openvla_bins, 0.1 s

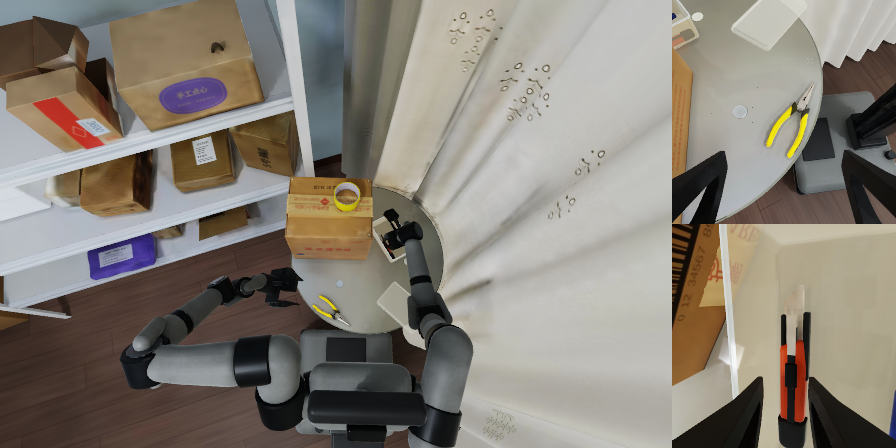R 199 72 1350, -41 27 87, 83 -29 48, 28. L -122 215 1107, 74 33 58, -14 93 -35, 73. Camera 1333, 0 -35 -94

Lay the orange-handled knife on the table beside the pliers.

128 128 128 128 128 128 82 128 128 128 128 128 128 210
